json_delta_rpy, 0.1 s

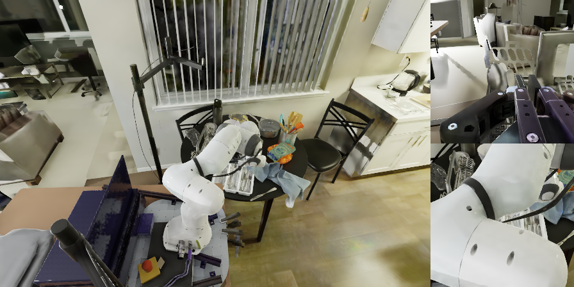R 554 -97 200, 21 98 -4, 98 -21 -1, 10. Camera -489 -61 1211, 76 -4 -65, -5 -100 0

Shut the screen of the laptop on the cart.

{"arm": {"position": {"x": -9.9, "y": -3.8, "z": 16.4}, "rotation": {"roll": 2.9, "pitch": -0.2, "yaw": 3.0}, "grip": 0.00}}
